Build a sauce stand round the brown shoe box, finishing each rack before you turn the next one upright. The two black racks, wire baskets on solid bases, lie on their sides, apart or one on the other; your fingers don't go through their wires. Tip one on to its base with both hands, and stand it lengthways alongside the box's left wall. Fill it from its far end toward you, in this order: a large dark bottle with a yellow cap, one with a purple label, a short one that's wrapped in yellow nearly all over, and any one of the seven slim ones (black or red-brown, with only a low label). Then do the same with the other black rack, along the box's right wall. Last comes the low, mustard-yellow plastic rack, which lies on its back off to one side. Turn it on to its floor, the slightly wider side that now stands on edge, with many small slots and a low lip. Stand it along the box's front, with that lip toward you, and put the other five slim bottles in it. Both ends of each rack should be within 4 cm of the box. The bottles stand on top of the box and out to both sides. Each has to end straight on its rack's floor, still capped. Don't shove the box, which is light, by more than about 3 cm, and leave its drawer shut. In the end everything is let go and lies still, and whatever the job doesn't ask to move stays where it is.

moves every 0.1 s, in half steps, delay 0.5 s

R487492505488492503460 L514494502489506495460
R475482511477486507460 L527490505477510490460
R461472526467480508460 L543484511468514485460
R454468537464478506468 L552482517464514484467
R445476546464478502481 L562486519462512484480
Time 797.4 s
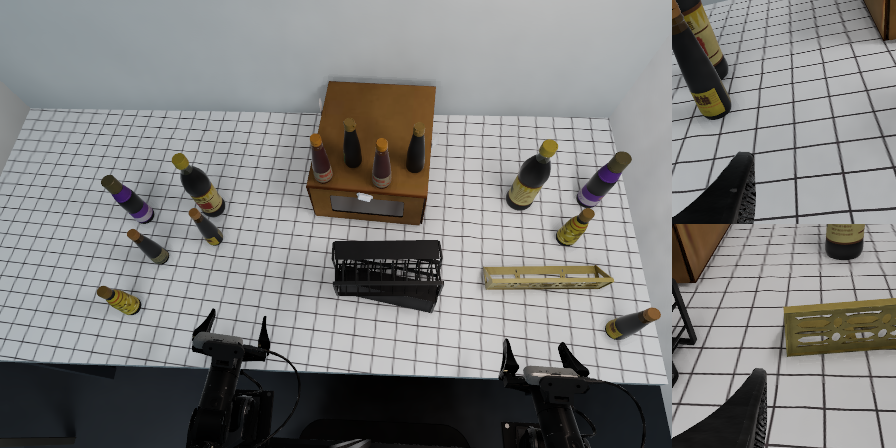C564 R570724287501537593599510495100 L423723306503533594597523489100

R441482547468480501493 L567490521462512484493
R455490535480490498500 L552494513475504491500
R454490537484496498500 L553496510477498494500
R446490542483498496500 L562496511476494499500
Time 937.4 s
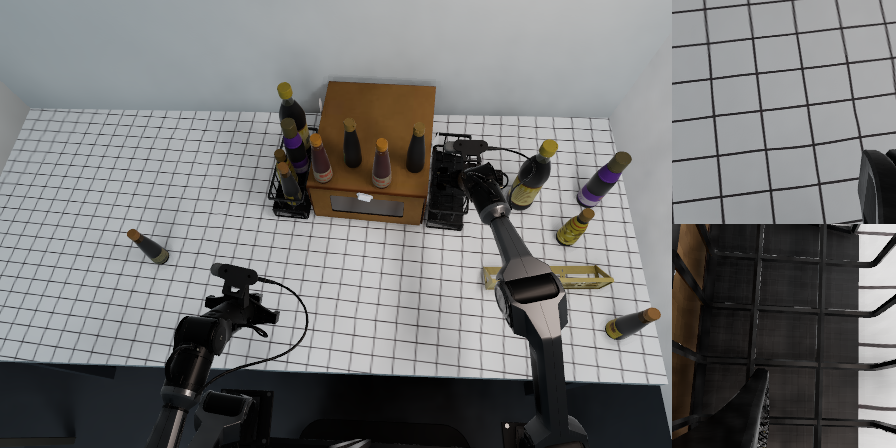C564 R555741393507585551599499488098 L435715313513585552596502473000

R498434464502498502500
R497430458
R513446450510492501500
R529462449518490502500
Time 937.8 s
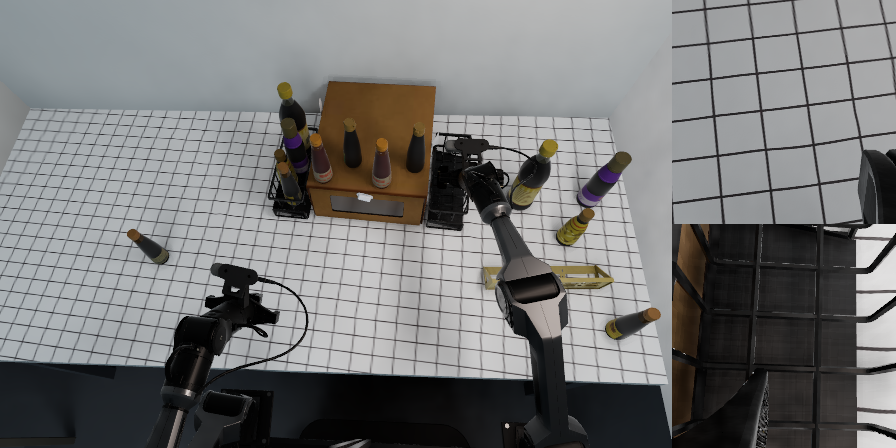C564 R555740393507585552599500487099 L435715313513585552596502473000

R543480449528486501500
R550488456536486500500
R550496460542488497500
R548498463546488497500
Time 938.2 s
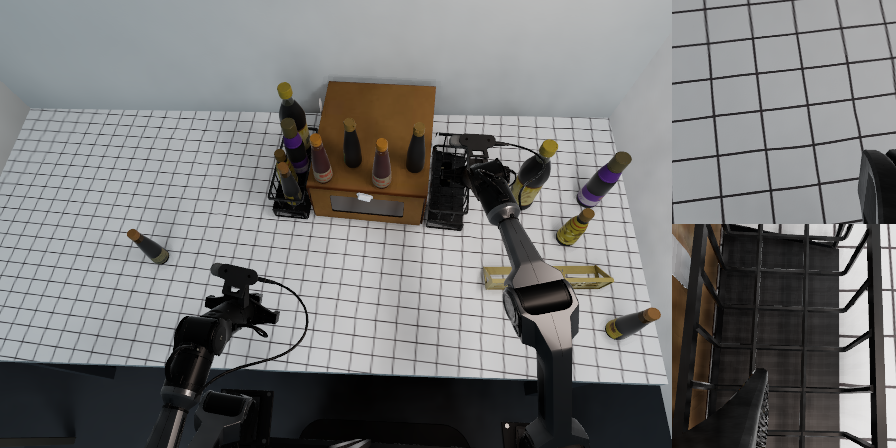C564 R555729388506585553599501487099 L435715313513585552596502473000

R545500465548490495500
R543500467548492495500
R541498467550496495500
R541498465550498495500
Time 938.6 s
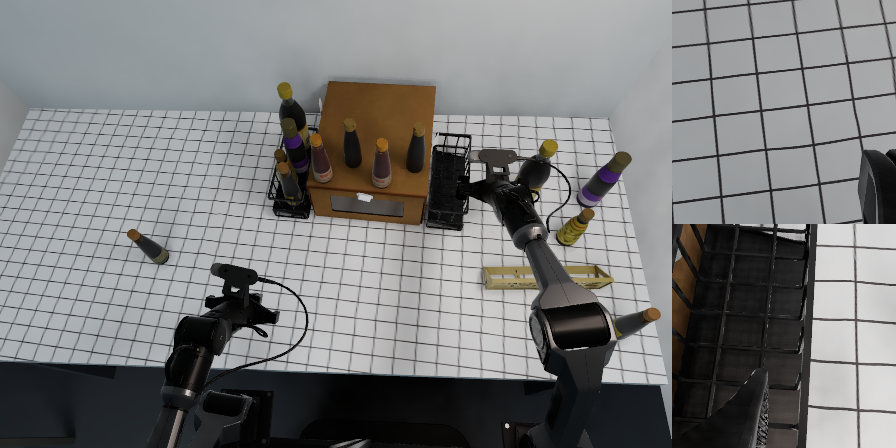C564 R562726378502577564600504492099 L435715313513585552596502473000

R543496465549500493500
R543496465548502493500
R528494477534502494500
R526498481530504495500
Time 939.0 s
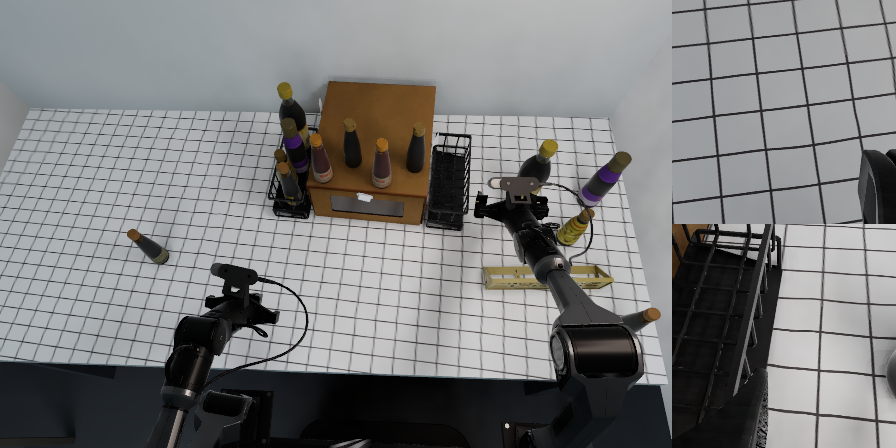C564 R571727371500560580600505497099 L435715313513585552596502473000

R526510481523506493500
R528514479521506494500
R522514482517506494500
R519514492513504495500
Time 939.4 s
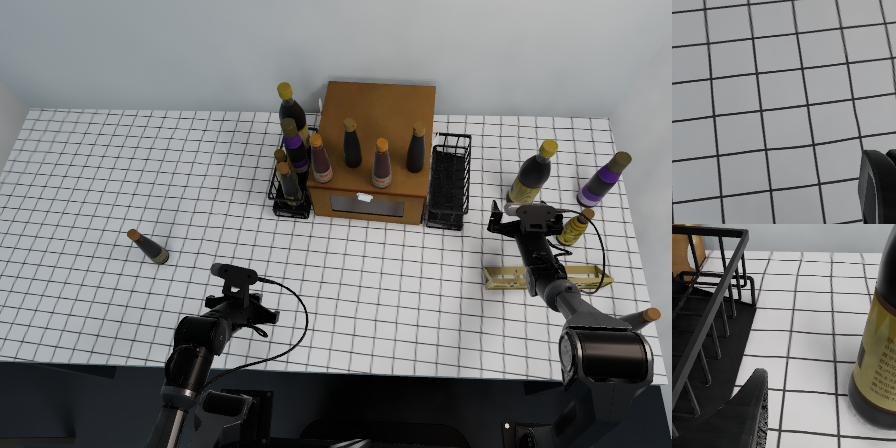C564 R578726365502537593600504496099 L435715313513585552596502473000

R516514498510504495500
R516516502508504495500
R515516504508504495500
R515516506508504495500
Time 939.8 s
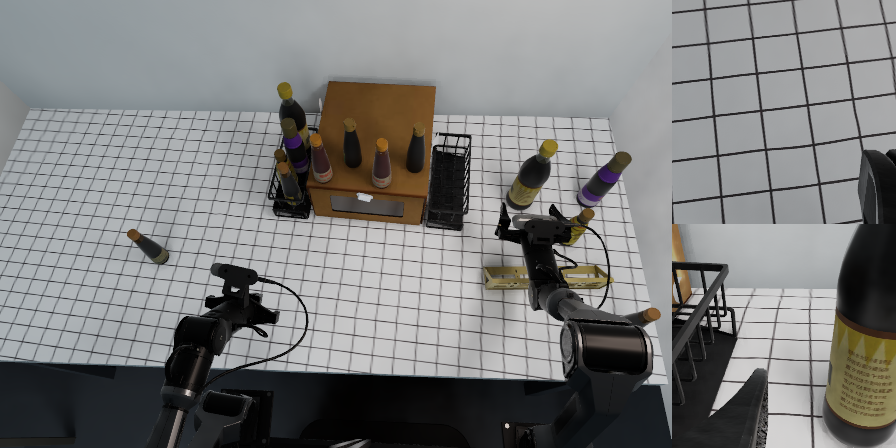C564 R582726362506524597600503494099 L435715313513585552596502473000

R513512507508502495500
R509508505506502497500
R504506502
R500506500
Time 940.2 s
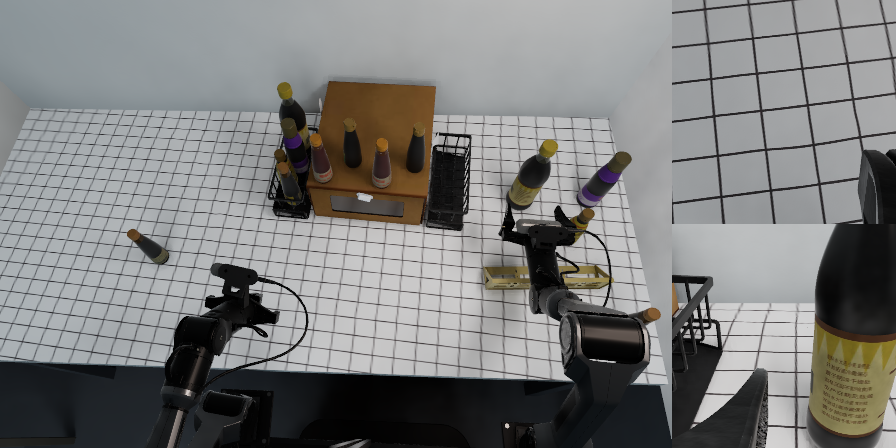C564 R585727362508518598600502491099 L435715313513585552596502473000

R500508500
R498508500
R498506500
R498504500
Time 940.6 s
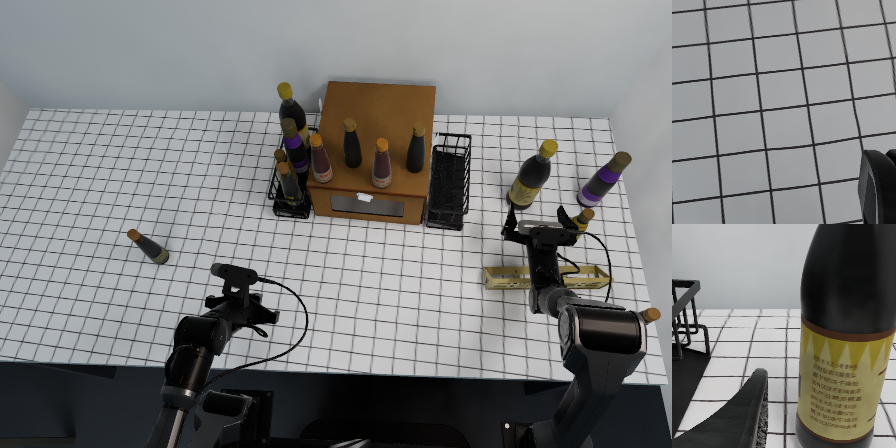C564 R587728363510515598599502489099 L435715313513585552596502473000

hold
hold
hold
hold
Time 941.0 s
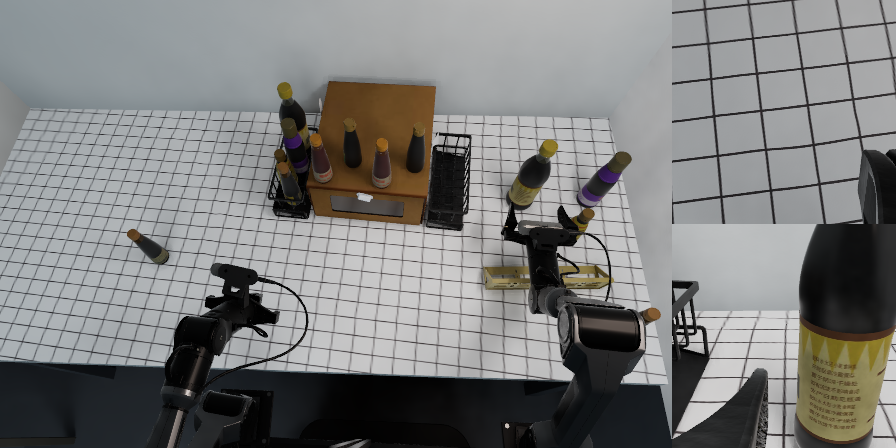C564 R587728363510514598599501489099 L435715313513585552596502473000

R502498520
R506496540502500500500
R508500557
R509506563
R509512561
R508512555
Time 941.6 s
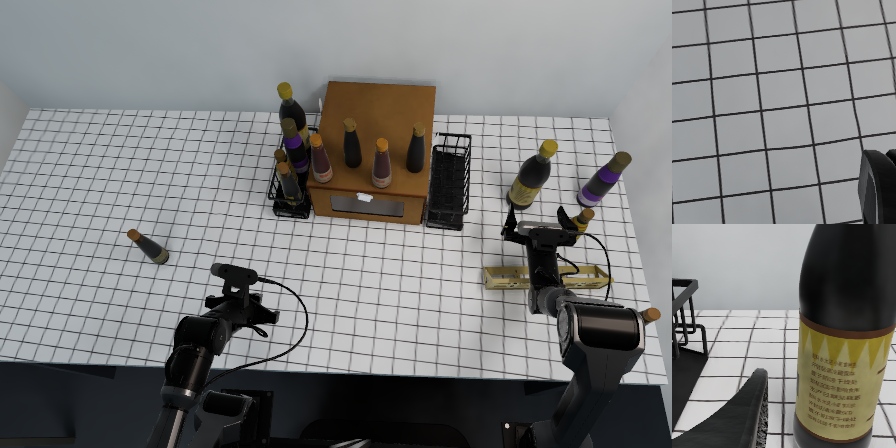C564 R587728364511514599599501489099 L435715313513585552596502473000

R505512546
R503510528
R502510522
R504508520
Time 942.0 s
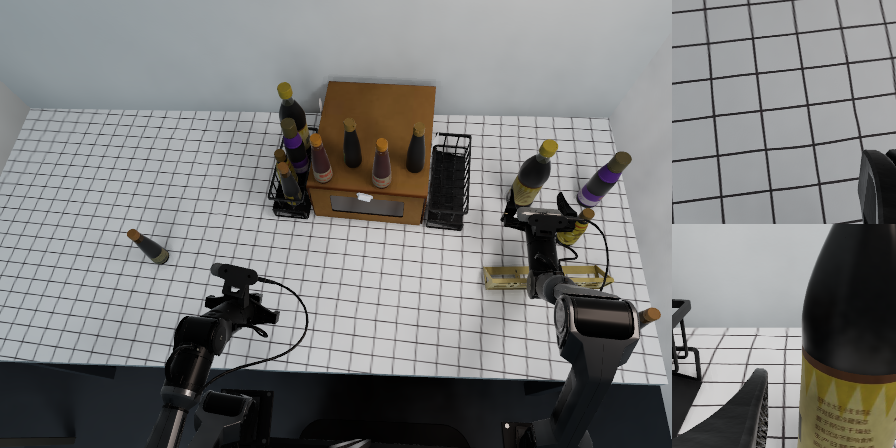C564 R588727373511511599599501489099 L435715313513585552596502473000

R502508522
R502508520
R502508518
R502508518
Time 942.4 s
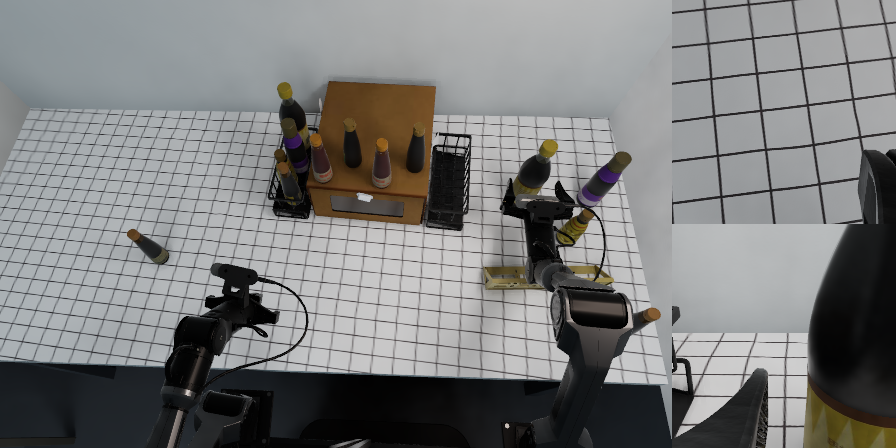C564 R589728380511511599599501489099 L435715313513585552596502473000

R502508518
R501506512
R501506506
R500506502
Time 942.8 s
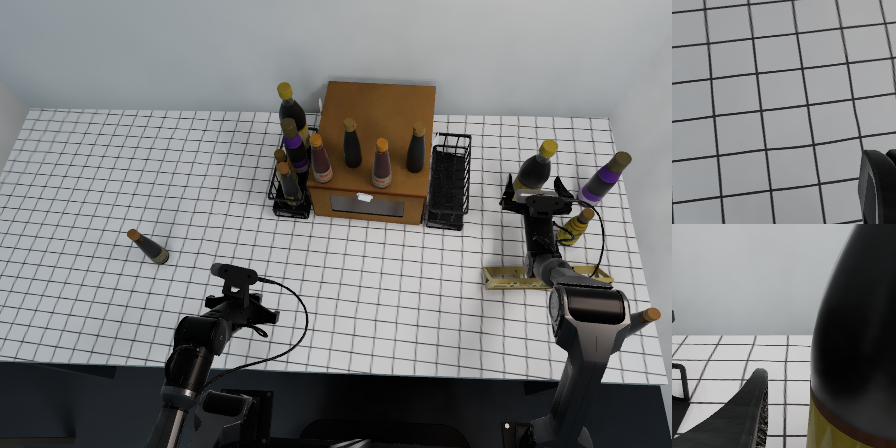C564 R590729383511512599599501489099 L435715313513585552596502473000

R500506502
R500504502
R500504502
hold
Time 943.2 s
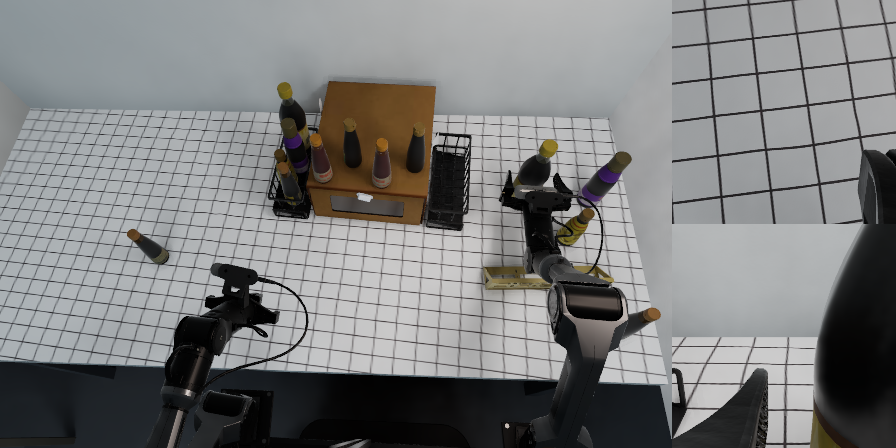C564 R590729385511512599599501489099 L435715313513585552596502473000

hold
hold
hold
hold
R500498500502498500460
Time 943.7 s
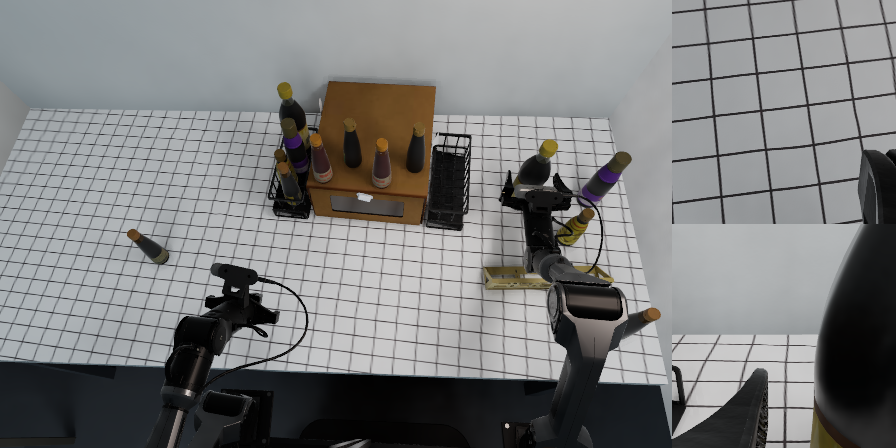C564 R590730386511513599599501489099 L435715313513585552596502473000

R500498500502498500460
R500498500502500500460
R502498500502500500460
R502500498502500500460
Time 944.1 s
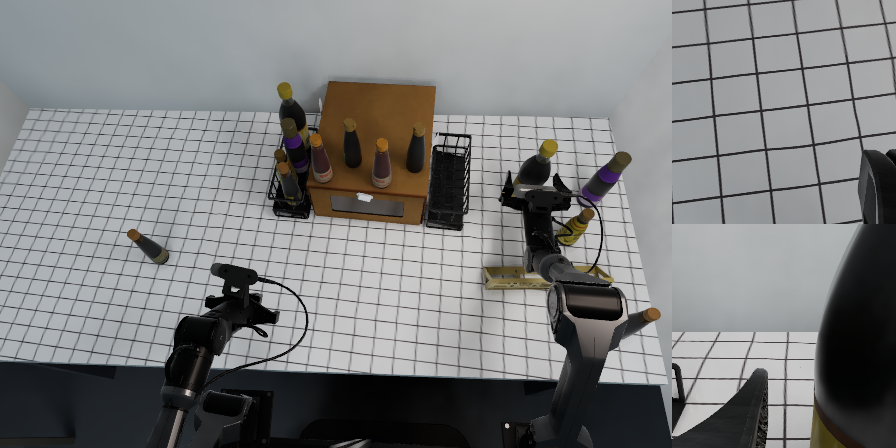C564 R590730386511513599599501489099 L435715313513585552596502473000

R502498500502500500460
R502498500502500500460
R502476498
R502454498
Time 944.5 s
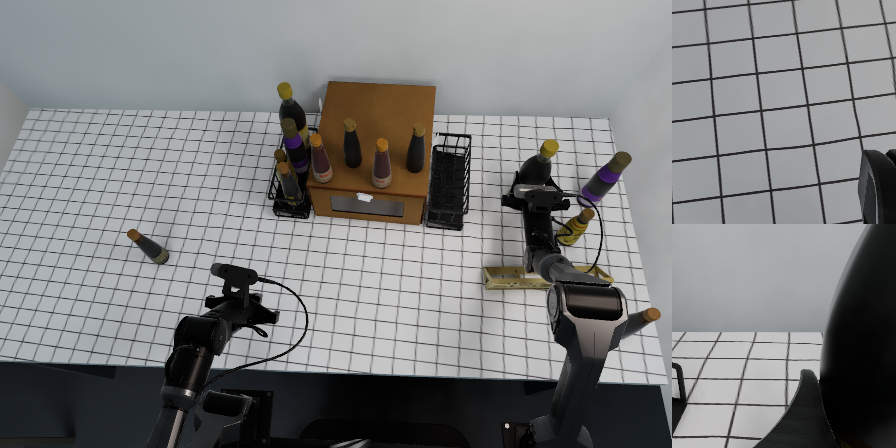C564 R590730386510513599599501490062 L435715313513585552596502473000

R502426498
R502398498
R502402500506500499490
R500406502514500499490
